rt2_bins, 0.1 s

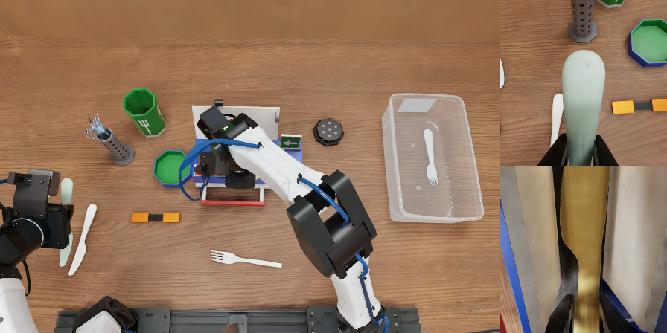R 334 -9 48, 5 -6 -100, 100 -2 6, 17. L 212 323 212, 57 -6 -82, -9 -100 0, 17. Camera 53 -32 861, 35 1 -94, -1 -100 -1

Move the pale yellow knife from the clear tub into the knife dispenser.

0 128 128 128 128 129 128 226 128 128 128 128 128 128 228
